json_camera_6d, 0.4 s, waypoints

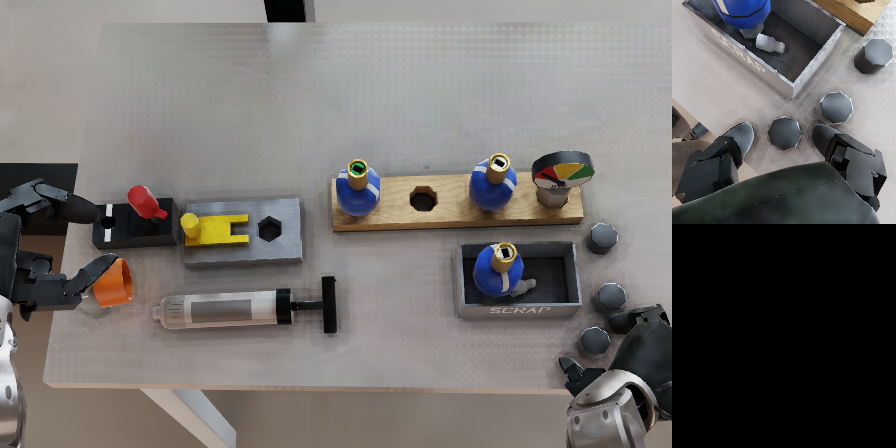R 264 123 867, -32 -7 94, 78 -58 22, 54, tips -14 50 130, -16 114 128, -47 42 59. L -210 12 740, 81 -15 56, -41 -83 37, 36, tips 8 61 125, 9 106 132, 45 42 56. Camera 865, -3 -39 -92
{"right": {"position": [0.264, 0.123, 0.867], "rotation": [-0.530, -0.812, -0.246, 0.784, -0.579, 0.223], "gripper": 0.054, "thumb": [-0.014, 0.050, 0.130], "index": [-0.016, 0.114, 0.128], "middle": [-0.047, 0.042, 0.059]}, "left": {"position": [-0.210, 0.012, 0.740], "rotation": [-0.415, 0.533, 0.737, -0.409, -0.833, 0.372], "gripper": 0.036, "thumb": [0.008, 0.061, 0.125], "index": [0.009, 0.106, 0.132], "middle": [0.045, 0.042, 0.056]}}

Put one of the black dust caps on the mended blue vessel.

{"right": {"position": [0.263, 0.121, 0.867], "rotation": [-0.533, -0.809, -0.248, 0.781, -0.583, 0.223], "gripper": 0.016, "thumb": [-0.012, 0.065, 0.128], "index": [-0.013, 0.102, 0.126], "middle": [-0.047, 0.042, 0.059]}, "left": {"position": [-0.210, 0.012, 0.740], "rotation": [-0.416, 0.533, 0.737, -0.409, -0.833, 0.371], "gripper": 0.042, "thumb": [0.008, 0.062, 0.125], "index": [0.009, 0.105, 0.132], "middle": [0.045, 0.042, 0.056]}}
